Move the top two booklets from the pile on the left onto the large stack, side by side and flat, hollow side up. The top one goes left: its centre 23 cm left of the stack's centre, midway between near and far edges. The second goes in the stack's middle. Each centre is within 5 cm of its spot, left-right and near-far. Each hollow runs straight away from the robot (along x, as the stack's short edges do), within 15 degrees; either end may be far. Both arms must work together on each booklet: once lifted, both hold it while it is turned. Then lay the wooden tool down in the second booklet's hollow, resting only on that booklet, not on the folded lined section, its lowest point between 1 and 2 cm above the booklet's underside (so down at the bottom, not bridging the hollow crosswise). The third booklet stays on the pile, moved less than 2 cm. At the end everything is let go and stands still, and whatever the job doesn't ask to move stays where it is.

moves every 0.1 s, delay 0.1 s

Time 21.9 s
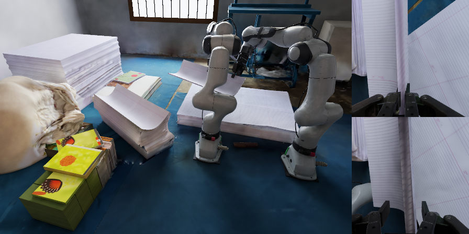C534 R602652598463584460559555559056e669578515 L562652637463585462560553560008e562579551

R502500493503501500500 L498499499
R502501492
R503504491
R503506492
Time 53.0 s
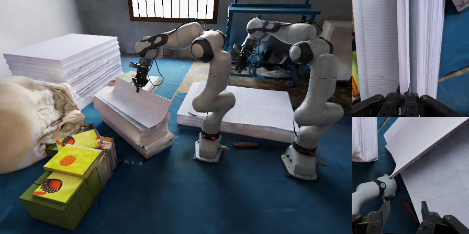C534 R607640601462585462560553560056e671578515 L432659568474593472566538565007e538567510

L519455524493501510493
L522456533493501510493
L524460540493501510493
L528473558494501508493
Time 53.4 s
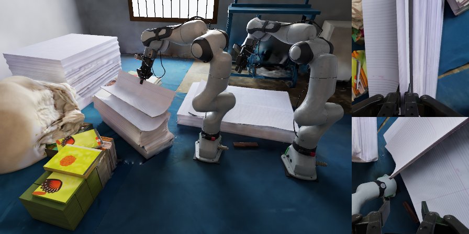C534 R607640601462585462560553559056e671578515 L439647576468589467563546563007e539567510

L529485573495501506493
L528498585495501504493
L528508593495500502493
L533514594495499502493
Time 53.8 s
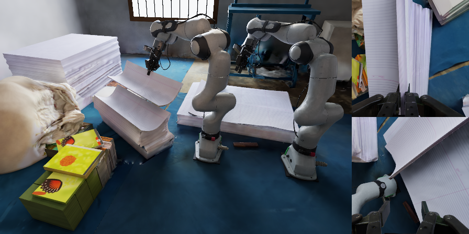C534 R607640601462585462560553559056e671578515 L450639594464587467562549561008e541567518

L538516591495499502493
L549516582496499501493
L558515572497499501493
L569514557
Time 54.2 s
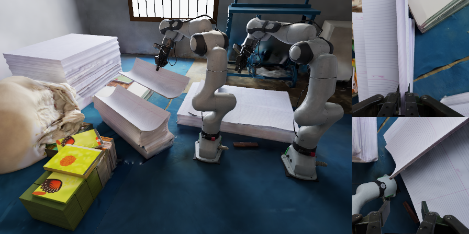C534 R607640601462585462560553559056e671578515 L465642620462586465561552560008e543571536

L575513545
L581514531
L584515522
L586516513
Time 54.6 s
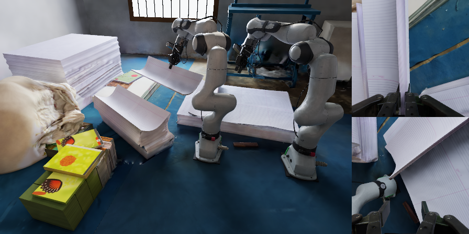C534 R607640601462585463560553559056e671578515 L489644634462585465561552560008e548574544

L587517508
L587517504
L588517501
L588517499
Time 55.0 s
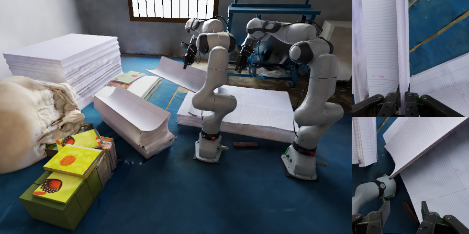C534 R607640601463585463561553559056e671578515 L518646637462585465561552560008e554574544

L589517499
L587517499
L584517501497498500493
L565517503497498500493
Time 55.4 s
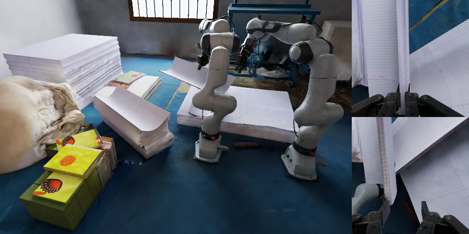C534 R607640601463585463561553559056e671578515 L546647636462586466561551560008e559575545

L547516505497498500493
R499503498 L524515505497498500493
R498506497 L508513503497498499493
R494514493 L500512502496497499493
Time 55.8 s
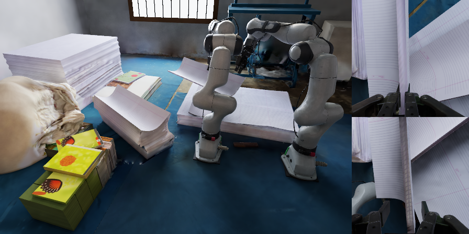C534 R607641601463585463561553559056e671578515 L561649637461586466561552560008e564577547

R491520489 L499511500496497499493
R489525486 L499511500497498499493
R488526483 L500512501497498499493
R491519483 L500511501497498499493
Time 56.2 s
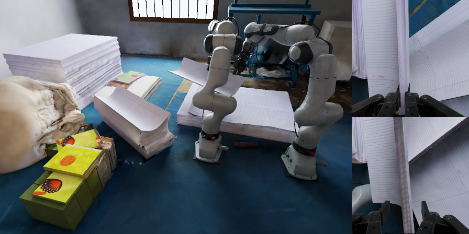C534 R604648600463585463561553559056e670578515 L561649637461585465561552560008e564577548

R495511485 L500508501
R499502488 L501504501
R501497492
R502494494 L502497499
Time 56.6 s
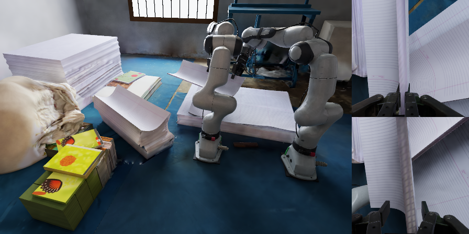C534 R602653598464585462562552558056e669578514 L561652638463585462560553560008e564579550

R501494495 L501497498
R501495495 L500498498
R501495495 L499499498
R501496496 L498499498
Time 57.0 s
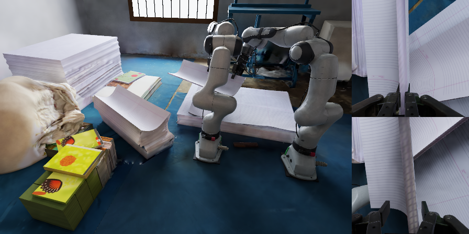C534 R602653597464585462562552559056e669577513 L561652638463585462560553560008e564579551

R501496497 L499499498
R500497498 L499499498
L500499498
L500499498
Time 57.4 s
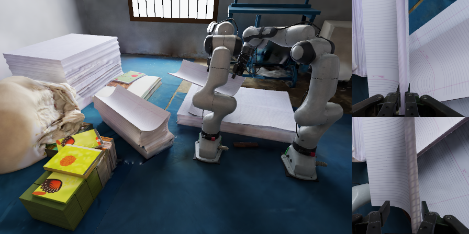C534 R603652596464585463561552560056e670576511 L561652638463585462560553560008e564579551

L500500498
R498500501 L499500498
R498500501 L499501498
R498500501 L499501498
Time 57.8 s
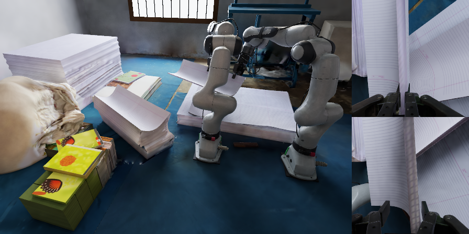C534 R603652596463585463561552560056e670576511 L561651638463585462560553560008e564579550

R498500501 L499501498
L499501498
hold
hold
hold
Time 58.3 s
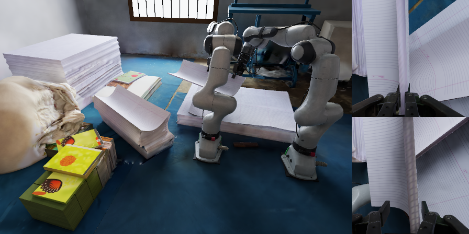C534 R602652596463585463561553560056e670576511 L561652637463585462560553560008e564579550

hold
R500501501500500500460
R500501501500500500460 L500501502
R500501501500500500460 L500501502
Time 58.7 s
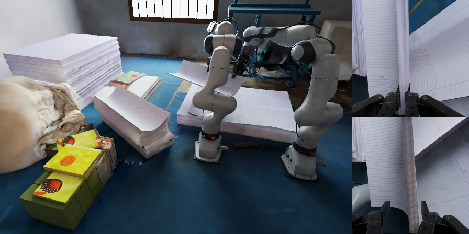C534 R602652596463585463561553559048e670576511 L561651637463585462560553560008e564578550

R500501501500500500461 L500501502
R500501501500500500476 L500501502
R500501501500500500485 L500501502
R500501501500500500492
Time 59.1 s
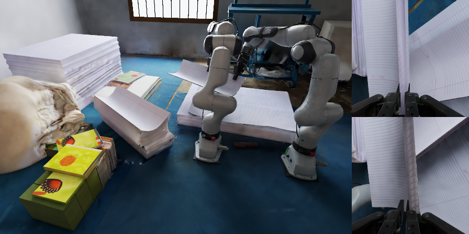C534 R602652596462585463561553559008e670576511 L561652637463585462560553560008e564578550

R500500501500500500493
R500500501500500500493
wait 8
R503500495500502500493 L506501499500503500493
R506501490500505500493 L512501497500505500493
R512503478500511500493 L529503493500512500493
R518503465500517500493 L544504488500518500493
R522503454500523500493 L557503482500522500493
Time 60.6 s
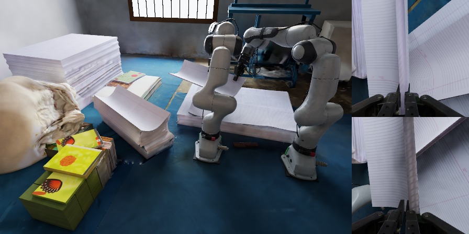C534 R604653595461585464562553557007e671575508 L564653638461585465563553557007e565578549

R523502447501526500493 L564502477499524500493
R520501446501527500493 L565501473499525500493
R517502447502527500493 L563501472499525500493
R514503451502527500493 L561502472499524499493
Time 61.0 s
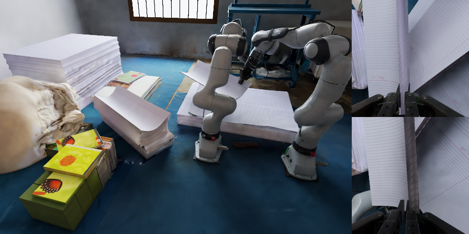C534 R611655583454584472574554541007e676568491 L582655634453584475574553541007e569577545

R513503455502527500493 L559503472499524499493
R511504459502527500493 L557503472499524499493
R510504462502527500493 L556503472499523499493
R508504466502527500493 L555502473499523499493
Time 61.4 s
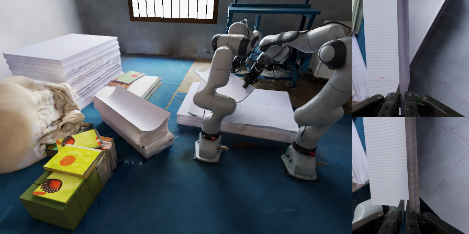C534 R615657572449585484582553521007e681566472 L601657629448584488582554520007e573576541

R508504469503526500493 L554502473499523499493
R507505472503526500493 L554504473499523499493
R507507475503526500493 L553505473499523500493
R507514478503526500493 L552513473499523500493
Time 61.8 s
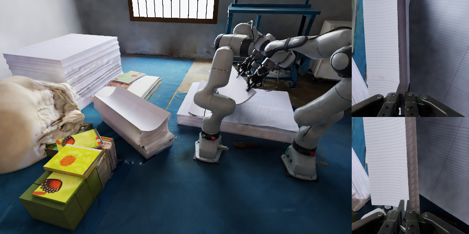C534 R617659565447585497585553500007e683568455 L617660623447585501585553499008e576575537

R507521481503525500493 L550519474499522500493
R507534485502521500493 L541533478499518500493
R507543489502517499493 L533543482499514500493
R506552493502511499493 L519553488498509500493
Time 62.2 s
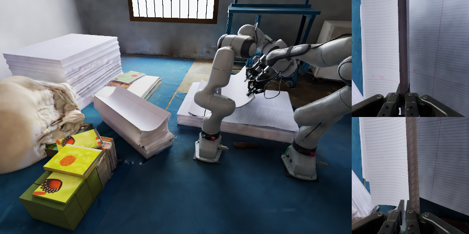C534 R618666560448585510583553481007e684571445 L632666617448584513582554481007e579576535

R504556496501507500493 L509558493498504500493
R502555499501503500493 L501557498
R501552502 L498554501
R500540504 L497541503
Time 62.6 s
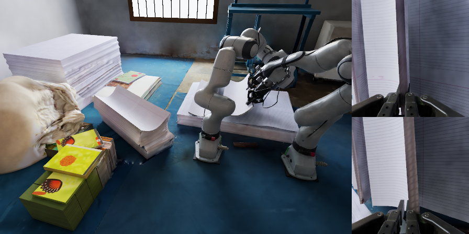C534 R619683558448585514581553475007e683569449 L636683613449585515581553474007e583578537

R500528505 L497529504
R500516504 L496516504
R498507504 L495509504
R497501503 L494505503
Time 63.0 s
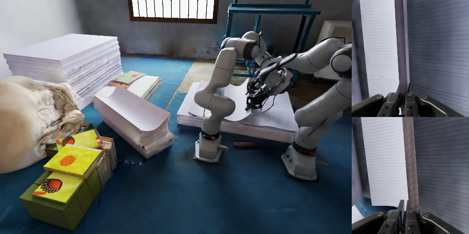C534 R620693558450585514581552475007e681567459 L637692614450585515581552474007e585580540

R497499503 L494504502
R498499503 L495504502
R498499503 L495504502
R498499503 L495504502
R498499503 L495504502
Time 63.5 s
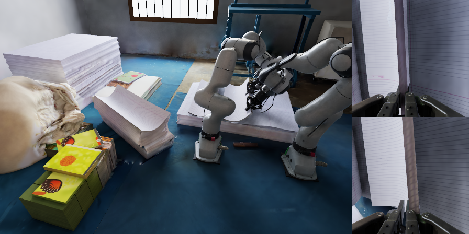C534 R620693558449585514581552475007e681567460 L637692614450585515581553474007e585580540

R498498503 L495504502
R498498503 L495504502
R499498502 L496503502
R499498502 L497503501
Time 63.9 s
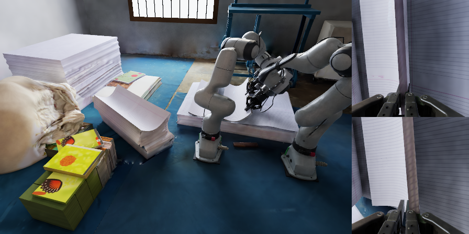C534 R619693558449585514581553475007e681567460 L636692614449585515581553475007e585580540

R499498501 L498503501
R500498501 L498503500
R500498501 L498503500
R500498501 L498503500
R500498501 L498503500
R500498501 L498503500
R500498501 L498503500
R500498501 L498503500
R500498501 L498503500
L498503500
R500498501501500500537 L499503500500500500537
R500498501501500500537 L499503500500500500537
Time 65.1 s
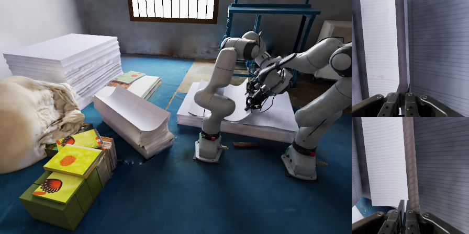C534 R619693558449585514581553475007e681567461 L636692614449585515581553476007e585580540

R500498501501500500537 L499503500500500500537
R499501496499500500526 L504501498500500499524
R501504493498500500513 L510498498500501498511
R501505492 L512496498
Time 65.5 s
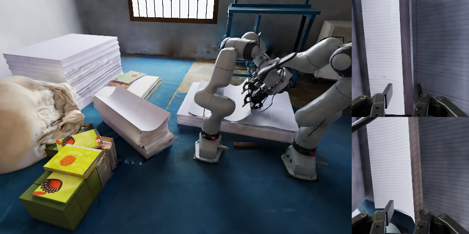C534 R619692561449584517581554476044e681567461 L633694615447584514580555476044e585581541

R501505492 L511496498
R501505492 L509496498
R501504493 L506496499
R500502495 L503497499
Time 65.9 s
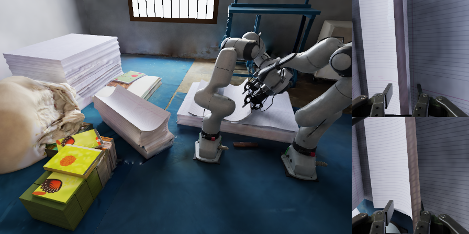C534 R619693560449585516581553475044e681567461 L635694614449584515581554475044e585581540

R499500497
R499499498
L498500499
L498500498
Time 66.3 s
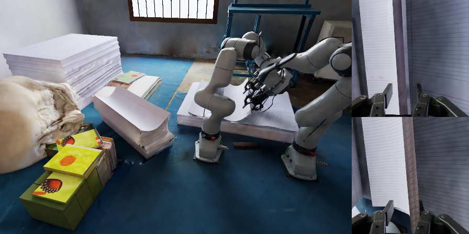C534 R619693559449585515581553475044e681567461 L636693615449585516581553475044e585581540

L498500498
L498500498
L498500498
L498500499
L498499499
L498499500
hold
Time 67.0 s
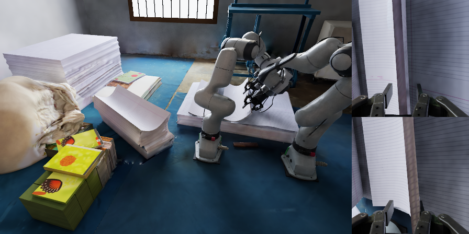C534 R619693559449585515581553475044e681567460 L636693614449585515581553475044e585581540

hold
hold
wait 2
R504495500 L504493499
R507489499 L507488498
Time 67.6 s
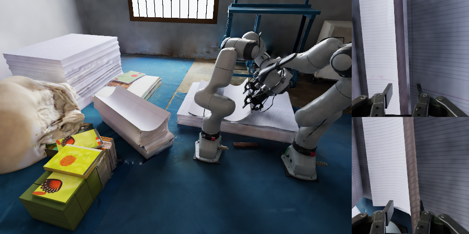C534 R619693558449585515581553475044e682567459 L635693614449585515581553476044e585580540

R515475494500501499500 L512471496
R524463490500502498500 L517457494
R523462477497510496522 L496443500
R519466466495518494522 L472436507
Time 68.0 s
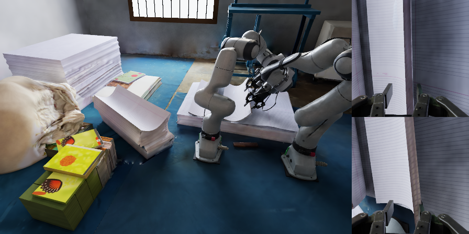C534 R622687557449585514580553472044e683569451 L637685614449585514581553477044e584579538

R511479457493524491522 L446436514
R506489454493526490509 L430439517
R504495456493527489500 L418448515500501495500
R503497459493527489500e495559431 L414456511500501493500
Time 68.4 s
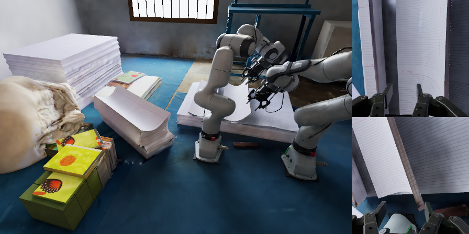C534 R622681545458590516574543448066e684580427 L624665619449585514581553476044e575573531

R502497462492527490500e494557441 L411466506502502487500
R500496464492527490500 L411474503503503483500
R499498466492527490500 L409483500504504478500
R496500467492527490500 L407488497505504476500
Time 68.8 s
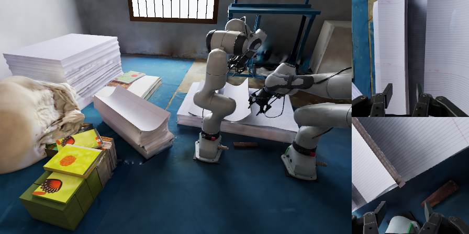C534 R622682531472595516558529424066e683596410 L598652624459590514587544477044e559567518

R492503468492527490500 L407491496506504474500
R487505469491526490500 L409492495507504474500
R483511471491525491500e482507496 L414492496507504474500
R480517472490524492500e476499502 L419492497507504475500
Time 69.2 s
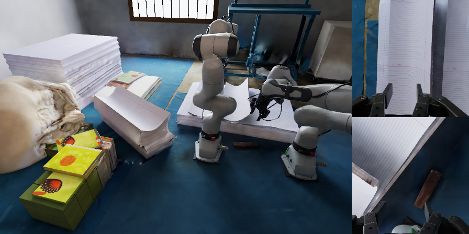C534 R622686521487598513533516407066e681605403 L567647624484597517595520477044e543567499

R477522475489524493500 L440494499506503480500
R474525477489523494500 L458496501505503486500
R474520482490518496500 L483499502504503493500
R473515484490512498500 L499501504503502498500
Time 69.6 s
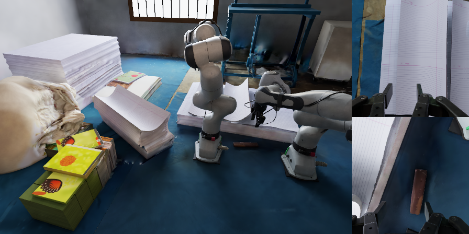C534 R621694515500600508507508401066e675608402 L546644623505598521597500476044e533570489

R474507487491506501500 L506502505503502500500
R474502488492501503500e488479515 L507502505503502501500
R476498489494498504500e493482512 L506502505503502501500
R477497490495497504500 L505502505503502501500
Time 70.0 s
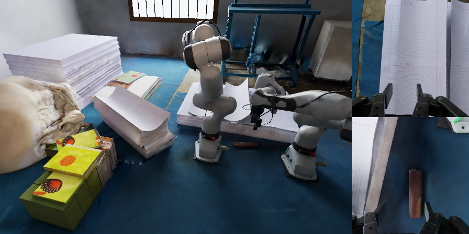C534 R620698514503600504496504400066e670607404 L545644623507597521597499476044e533570488

R478496491496497503500 L503502504
R478496491496497503500 L501502502
R481497492496497503500
R487499494496498502500
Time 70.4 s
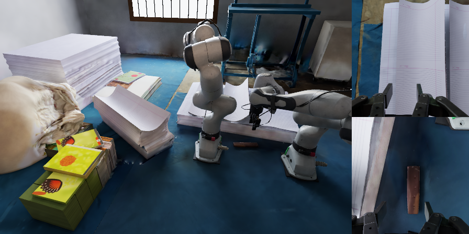C534 R617697512502600503497503400066e669606404 L547644624507597523597499474044e533570488

R494500497497499501500 L498499500
L498499500
R501499502 L498499500
R502498503 L498499500
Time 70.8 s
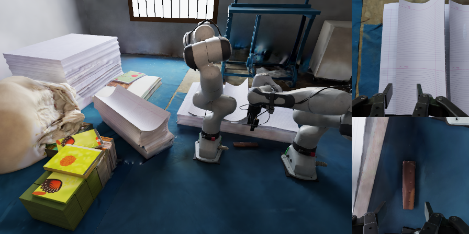C534 R614697510501600499498499400066e669602406 L547644624507597523597500474044e533570488

R502498503 L498499500
R502498502 L498499500
R502499502 L498499500
R502499502 L498499500
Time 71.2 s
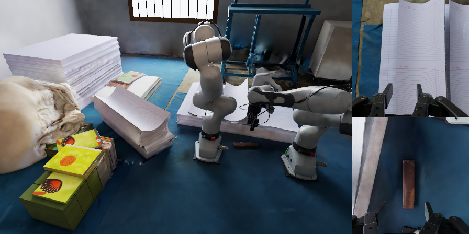C534 R614697511500600499498499400066e668602407 L547644624507597523597500474044e533570488

R502499502
R502499502
R502499502
R502506501
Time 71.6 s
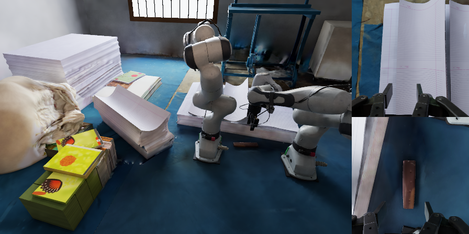C534 R614697511500600499498499400066e668602407 L546644624506597523597500474044e533570488

R501512501
R500530499501501500500
R498547497501502500500
R498561495499503500500
